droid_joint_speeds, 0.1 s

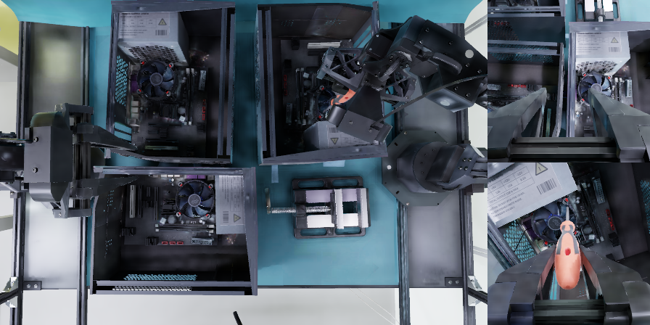R joints -28 -10 9 1 91 -97, 140 -195 258, -3 2 -100, 36 93 1, 21. L joints 1 -42 25 -1 60 0, 2 186 353, 0 -71 -71, -100 -1 1, 41. Camera -19 14 830, 5 -2 -100, -1 -100 2

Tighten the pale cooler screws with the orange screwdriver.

[0.01, 0.01, 0.02, 0.00, -0.02, -1.99, 1.00, 0.00, 0.00, 0.00, 0.00, 0.00, 0.00, 0.40]
